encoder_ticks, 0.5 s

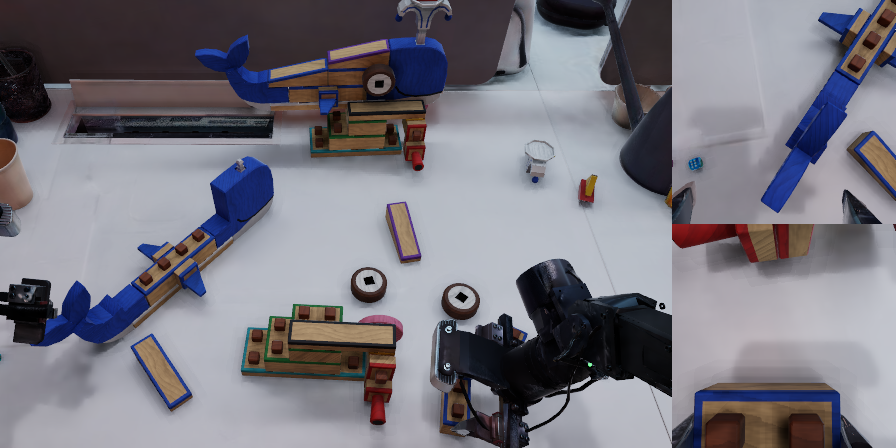R joints 12 97 54 -34 -27 -66, 295 -158 30, 6 49 -87, 99 -15 -2, 63. L joints 13 73 60 -41 9 14, 338 347 167, 57 -4 -82, -7 -100 0, 72. Camera 6 2 707, 64 0 -77, 1 -100 1
2181,3153,2659,1657,1741,1296,63,2193,2877,2733,1586,2153,2204,72

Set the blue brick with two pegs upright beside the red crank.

2183,3152,2661,1662,1751,1294,53,2193,2877,2733,1586,2153,2204,72
